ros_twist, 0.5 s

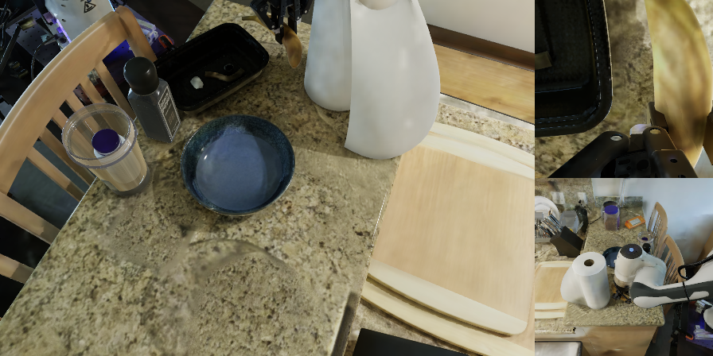R 549 154 67, 16 -7 -99, 26 96 -3, 28. Camera 916 -320 641, -29 33 -90, 75 66 0

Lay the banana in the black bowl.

twist: {linear: {x: 0.031, y: -0.112, z: 0.027}, angular: {x: -0.06, y: 0.02, z: -0.01}}
gripper: {position: 0.027}
